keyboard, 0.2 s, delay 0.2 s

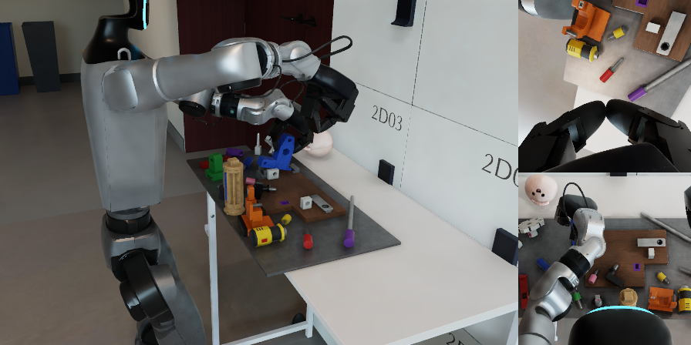R 115 293 859, -19 97 -15, 77 24 59, 0, tips -13 83 122, -12 91 121, -50 44 58. L 68 431 1136, -35 92 15, 88 27 38, 39, tips 11 60 124, 13 108 131, 46 41 54. Camera 514, 0 40 92, 100 -1 0

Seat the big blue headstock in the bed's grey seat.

L> d2 x39
